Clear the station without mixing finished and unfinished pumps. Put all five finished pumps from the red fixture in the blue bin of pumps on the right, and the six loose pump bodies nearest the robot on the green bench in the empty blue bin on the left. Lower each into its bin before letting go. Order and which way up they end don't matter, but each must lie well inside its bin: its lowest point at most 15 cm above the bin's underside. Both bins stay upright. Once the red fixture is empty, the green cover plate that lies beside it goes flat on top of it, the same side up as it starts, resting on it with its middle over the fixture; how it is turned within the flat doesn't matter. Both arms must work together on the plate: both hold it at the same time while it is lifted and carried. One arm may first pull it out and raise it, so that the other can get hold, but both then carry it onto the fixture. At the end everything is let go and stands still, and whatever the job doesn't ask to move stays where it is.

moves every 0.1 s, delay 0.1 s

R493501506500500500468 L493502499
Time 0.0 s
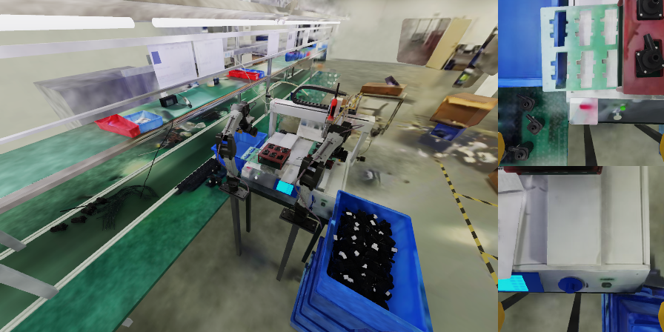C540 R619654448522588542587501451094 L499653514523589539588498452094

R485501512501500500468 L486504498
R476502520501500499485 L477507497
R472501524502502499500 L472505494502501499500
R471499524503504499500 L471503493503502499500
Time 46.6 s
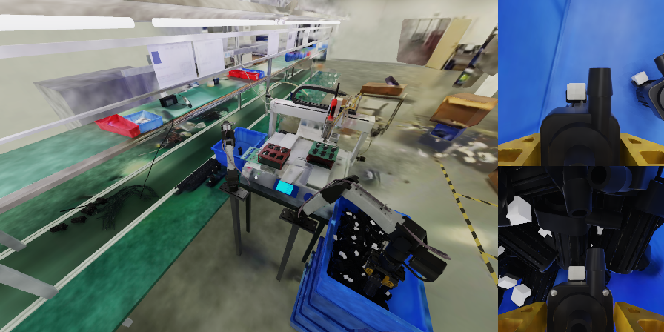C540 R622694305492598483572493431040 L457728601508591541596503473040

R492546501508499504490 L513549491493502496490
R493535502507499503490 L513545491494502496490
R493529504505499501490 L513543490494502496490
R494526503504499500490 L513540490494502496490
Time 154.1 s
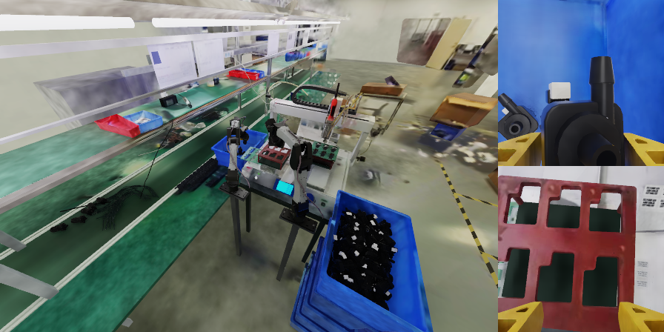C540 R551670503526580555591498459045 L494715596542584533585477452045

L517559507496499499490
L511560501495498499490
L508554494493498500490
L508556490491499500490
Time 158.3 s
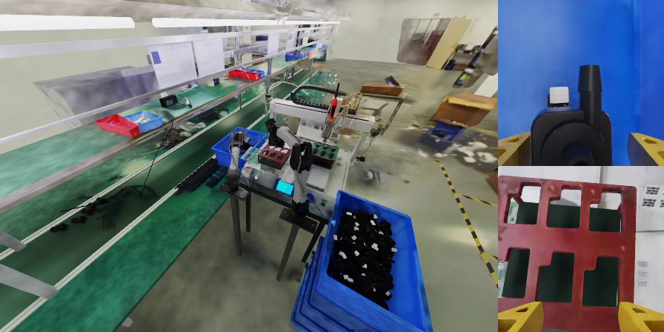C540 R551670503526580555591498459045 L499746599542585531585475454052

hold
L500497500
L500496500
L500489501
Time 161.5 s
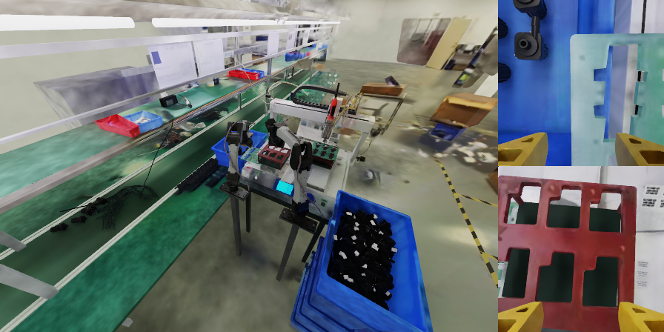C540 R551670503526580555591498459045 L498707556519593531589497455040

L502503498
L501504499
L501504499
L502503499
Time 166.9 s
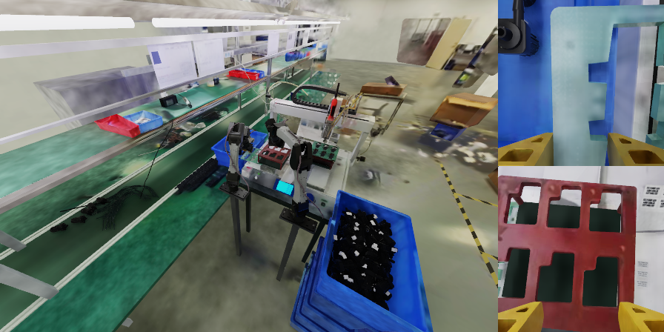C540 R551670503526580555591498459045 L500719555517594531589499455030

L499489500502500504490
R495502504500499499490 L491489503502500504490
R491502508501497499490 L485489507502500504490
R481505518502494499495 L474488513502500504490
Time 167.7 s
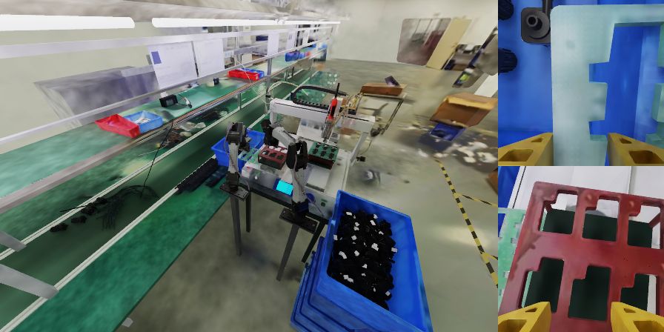C540 R542673512521577560594499467036 L491718556512595529590502457030

R470505529504490497500 L479454507502489499490
R470506529504490498500 L481443508505486498490
R469507529504490498500 L482434511508484497490
R471507527504490498500 L485428512510483496490
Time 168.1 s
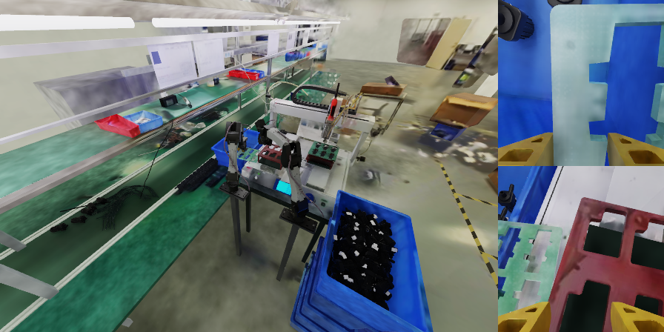C540 R530676524516573567598499478036 L483714552505598519595501468030

R478505519503492499500 L489432514513487496490
R481504515502493499500 L491435514514488495490
R483501515502494500500 L492440510512489495490
R483501515502494500500 L492444508510490496490
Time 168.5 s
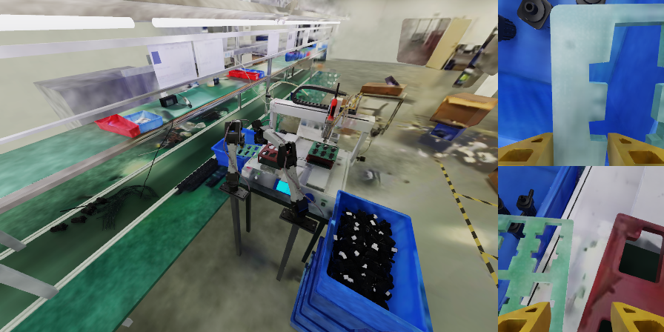C540 R524677530512570570599498485036 L480706552503598520598502479030

R485504512501495500500 L493445510511491496490
R487505509501495500500 L494446511512493496490
R489504507501496500500 L494448511513493496490
R490503507501496500500 L495449510512494496490
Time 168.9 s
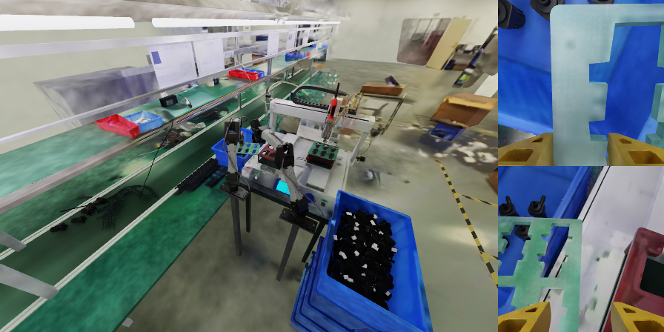C540 R520679533509569572599498489036 L478701552501598519599502485030

R490502507501497500500 L495450509512494496490
R490503507501497500500 L495450509512495496490
R490503507500497500500 L495451509512495497490
R493503504 L496453509512496497490
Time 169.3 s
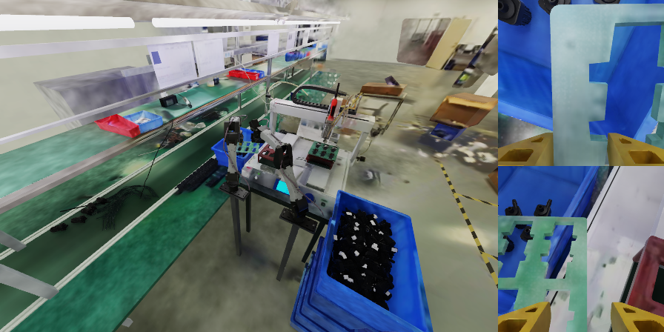C540 R518678535507568573600498491036 L478699551501598519599502489030

R496504501 L497456510513497497490
R497504499 L498458509512498496490
R498503499 L498458508512498496490
R498503499 L498458509512498496490
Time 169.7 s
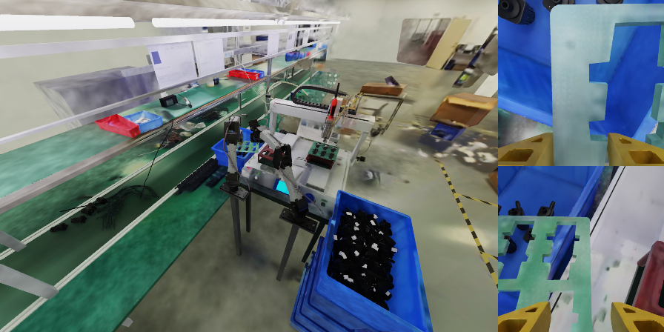C540 R517679536507568573600498492036 L477698552500598519600502490030

R498503499 L499458509512498496490
R498503500 L500463508511499497490
R498503500 L502475505508500497490
R499502500 L503491501503501498490
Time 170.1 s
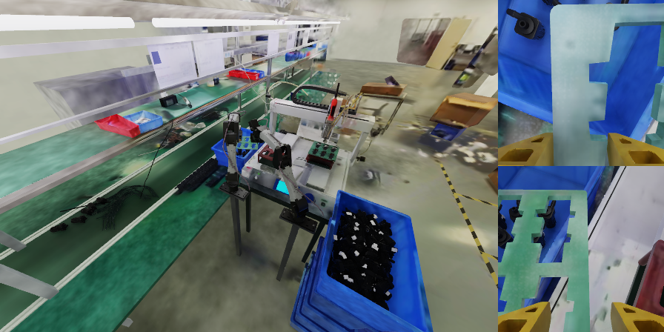C540 R517679536506568573600498493036 L476689554501596528600501492030

L502502500
L501505500
L500505500
L500505500
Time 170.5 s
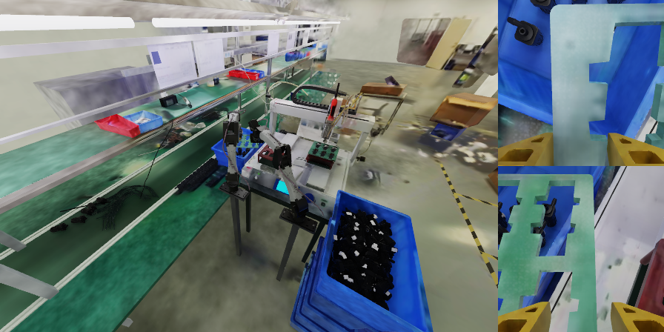C540 R517679536506569572600498493036 L477687554503595530600500492030

L500504500
L500504500
L500504500
L500504500
L500504500
L500504500
L500504500
L500504500
L500504500
L500504500
L500504500
L500503500
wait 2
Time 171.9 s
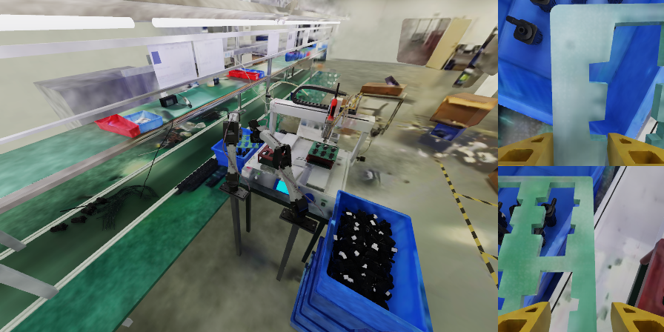C540 R517679536506569572600498493036 L477687554503595530600500492030

hold
R500505498501501500500
R500510497
R502509494
R503498494
R504489495503502501500
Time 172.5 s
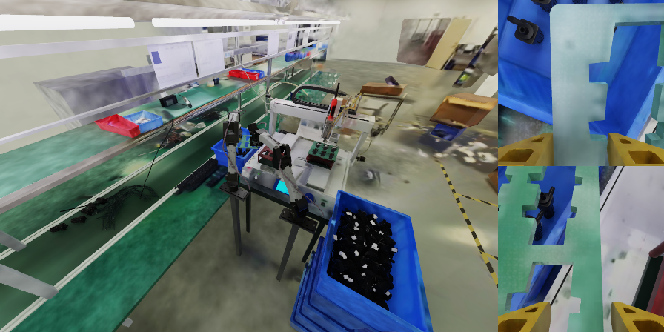C540 R516687536507570571600497494036 L477688554502596529600501492030

R503491496503502501500
R504494496503502501500
R503496496502502501500
R503499495
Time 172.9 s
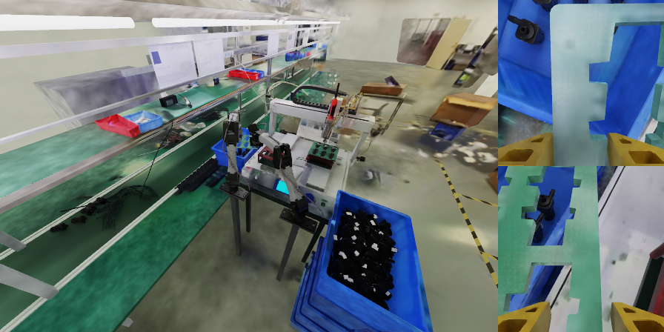C540 R516687536506569572600498493036 L476688554502596529600501492030

R503499495
R503498495 L501498500
R503498495 L502498500
R503498495 L502498500
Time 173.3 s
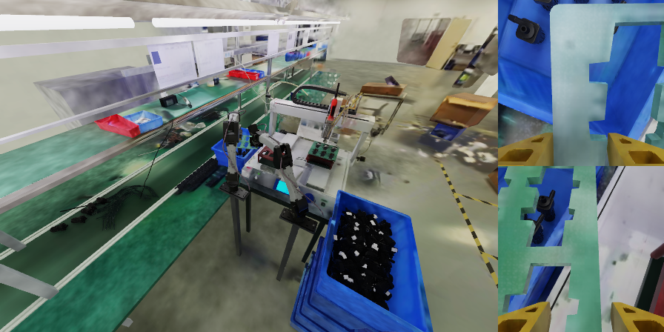C540 R516688536506569572600498493036 L476688554501596529600501492030

R503498495 L502498500
R503498495 L502498500
R502497496 L501498500
R501494497
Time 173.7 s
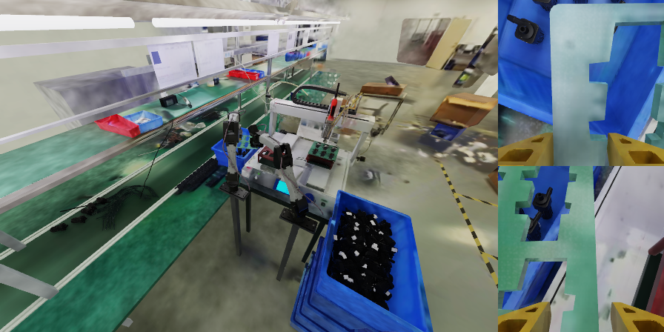C540 R517688535508569572600498492035 L477688554502596529600500491030

R500495498
R499496499 L499498500
R499496499 L498498500
R499497500 L498499500
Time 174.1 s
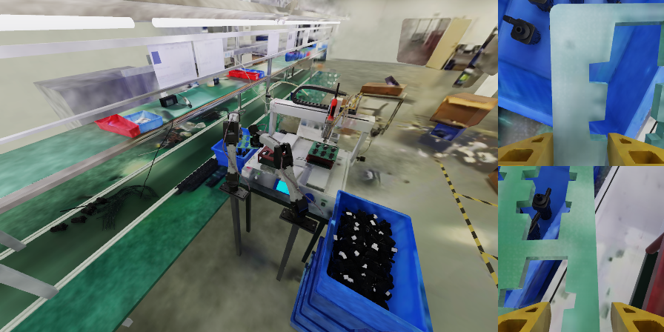C540 R517688535508569572600498492035 L477688554503596529600499491030

R500497500 L498498500
R500497500 L498499500
R501497500 L498498500
R500497501 L498499500
R501498501 L498498500
R501498501 L498499500
R501498501 L498499500
R500498501 L498498500
L499499500
R500498501
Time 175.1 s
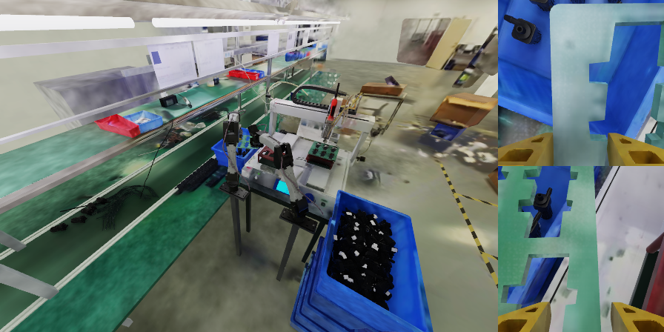C540 R517688535508569572600498492035 L477688554503596529600500492030

R500498501
R500498501
hold
R500498501
R500498501501500500475
R500498501501500500475
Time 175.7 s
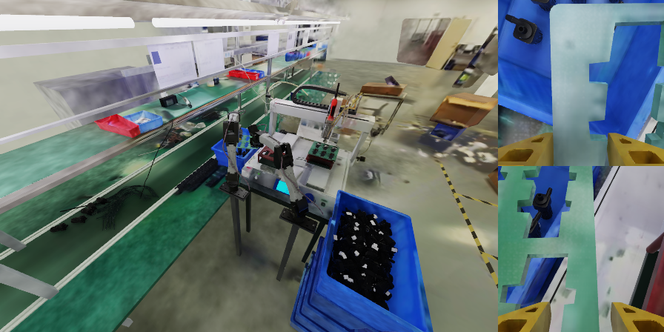C540 R517688535508569572600498492022 L477688554502596529600500492030

R500498500501500500488
R500498500501500500489
R500499500500500500489
hold
R510495495 L511495495
R521491490 L521491491
R530491481500503500490 L533490487500502499490
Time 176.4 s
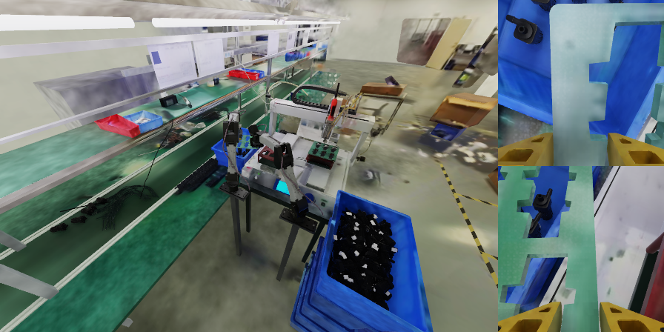C540 R518687534507568573600498492022 L478687553502596529600500492030

R537493477499505500490 L541493486500504499490
R537497475499506500490 L542497486500506499490
R535503474498508500490 L542503486499507500490
R533508473498509501490 L541507487498509500490
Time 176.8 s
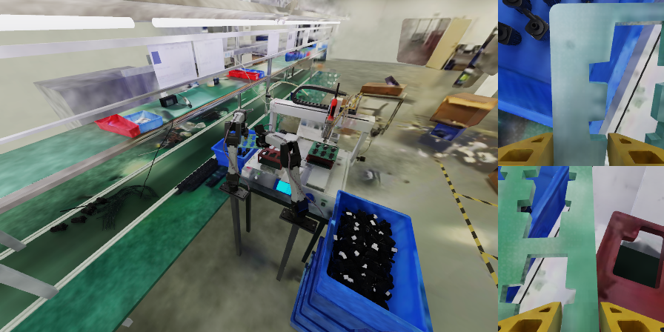C540 R531683526513567573599497484022 L493683548505595531599500484030

R532510472498510501490 L541509487498510501490
R520510480498507501490 L527509491498507501490
R521510481498507501490 L527509491499506500490
R525511480498508501490 L531510490499508501490
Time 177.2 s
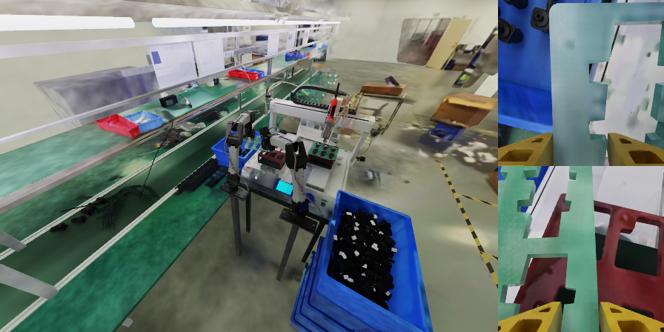C540 R539684520519567572597498476022 L503684545508595529597500476030

R531511474498510501490 L540511488499510500490
R523509481498508500490 L531509493499507500490
R523511482498508500490 L530511493499507500490
R525514481498509501490 L534514492499508501490
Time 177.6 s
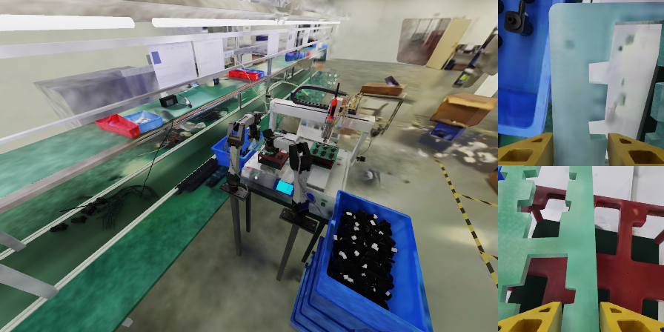C540 R548685513525566570595498468022 L514684541510595529595500468030

R533516476498510501490 L544517490499510501490
R525516482497508501490 L533517493498507501490
R523519484496507501490 L531520494497507501490
R521520485496507502490 L529522495497507502490
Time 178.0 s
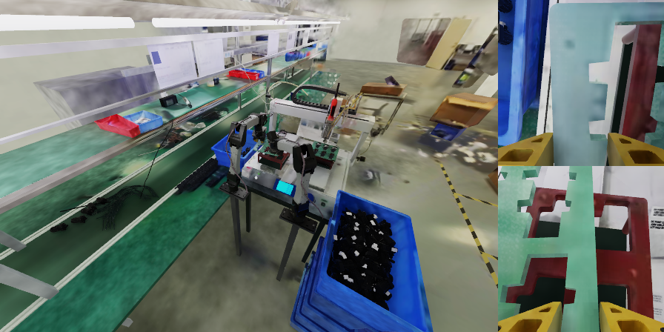C540 R555685508531565569592498461022 L523684538513595530592500461030

R524520483496508501490 L532522494497507501490
R521518485497507501490 L529520495498507501490
R516516490498506501490 L522517498498505501490
R510519493497504501490 L515520500498504501490
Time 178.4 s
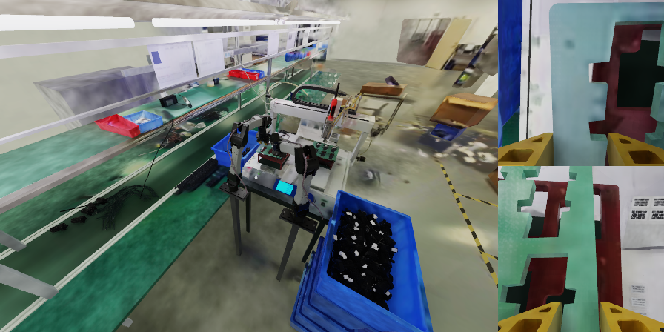C540 R561687503534566567590498456022 L531687536514595528590500456030

R506522496497503502490 L510524501498503502490
R505523496497503501490 L507526501497502502490
R503524496496502502490 L505527500497502502490
R503524497496502502490 L504527501497502502490
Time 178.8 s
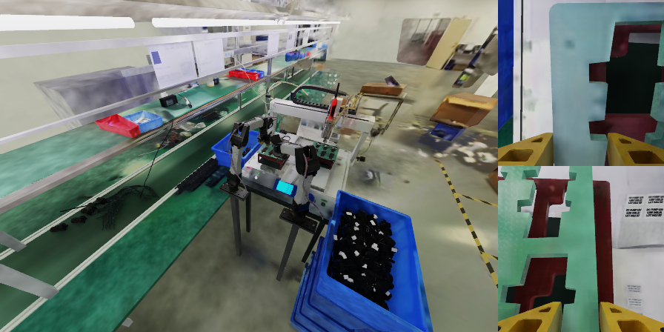C540 R563689503536565567589498455022 L533689536515595529589500455030

R502525497496502502490 L503528501497501502490
R501524498496502502490 L503526502497501502490
R501521498496501502490 L502524502497501502490
R500519499497501502490 L501521502497501503490
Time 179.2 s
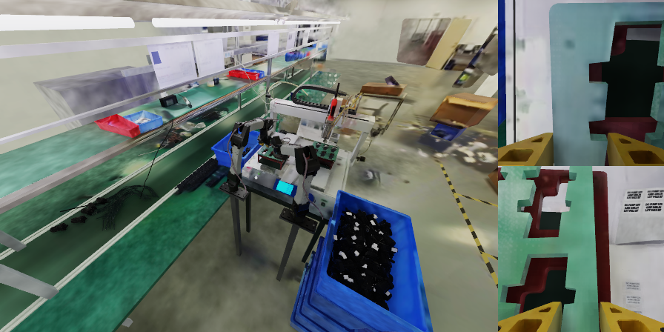C540 R563692502536565567589497454022 L534691535516595528589499454030

R500518499497501502490 L502520502498501503490
R500518499496501502490 L502520502497501503490
R500518499496501502490 L501520502497501503490
R500517499496501502490 L501520502497501502490
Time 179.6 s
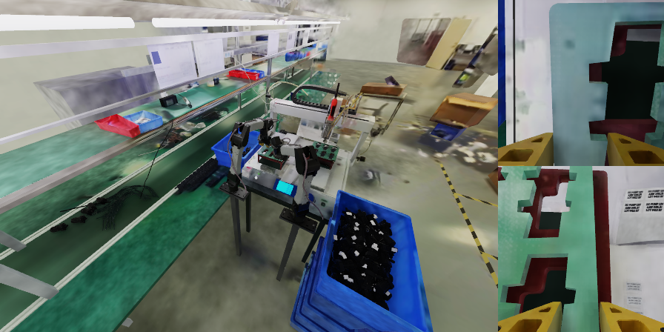C540 R564692502536565567589498454022 L534692535516595528589499454030

R499516499496501502490 L500518501497501502490
R499512499497501502490 L500513501498501502490
R499511499 L499512500
R499510499 L499511500
